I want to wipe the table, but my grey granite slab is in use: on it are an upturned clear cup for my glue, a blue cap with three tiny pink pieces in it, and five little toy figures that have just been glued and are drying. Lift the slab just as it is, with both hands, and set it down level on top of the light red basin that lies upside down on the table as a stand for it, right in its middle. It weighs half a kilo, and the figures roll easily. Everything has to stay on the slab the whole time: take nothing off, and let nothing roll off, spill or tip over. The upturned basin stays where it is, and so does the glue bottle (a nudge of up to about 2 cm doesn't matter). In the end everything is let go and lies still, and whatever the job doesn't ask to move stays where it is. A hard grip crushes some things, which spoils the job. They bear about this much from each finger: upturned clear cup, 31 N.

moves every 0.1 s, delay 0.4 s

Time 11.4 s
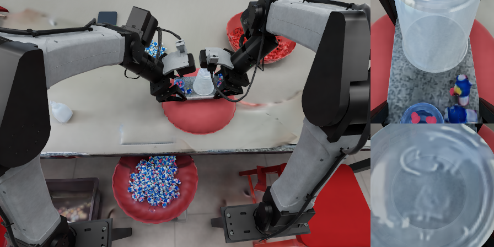C564 R530625342452587493488502599072 L508625339569572506511498401073

R498499499 L499499503
R499499499 L499499502
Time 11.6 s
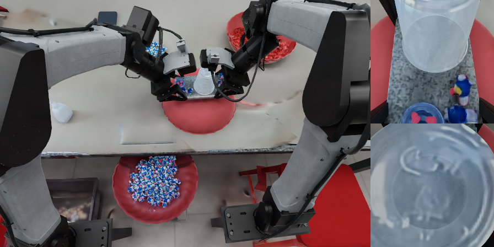C564 R530625342452587494489501599072 L508625340569572507511498401073

L499499502
hold
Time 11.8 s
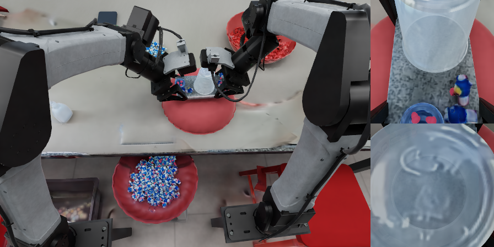C564 R530625342452587494488501599072 L508625340569572507511498401073

R499499499
hold
R500502499 L501502501
R501504499 L501505502
R501508499 L501508502
R501510499 L501511501
R500511497 L501511500
R499512496 L500512498
